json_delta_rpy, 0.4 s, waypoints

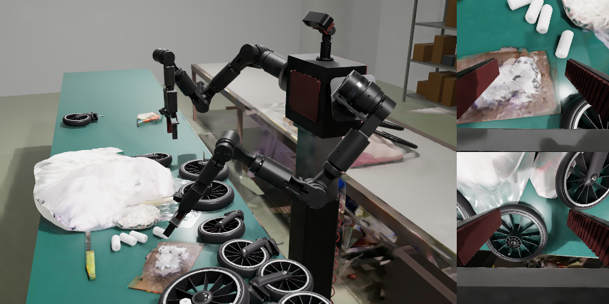R 442 -435 189, -1 1 -100, -1 -100 -1, 86. L 616 234 94, 38 -40 -84, -61 -79 10, 86. Camera 942 1674 897, -32 -88 -34, -94 34 0

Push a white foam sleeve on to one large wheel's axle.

{"left": {"position": {"x": 55.4, "y": -90.9, "z": -35.0}, "rotation": {"roll": 7.0, "pitch": -16.6, "yaw": -15.6}}}
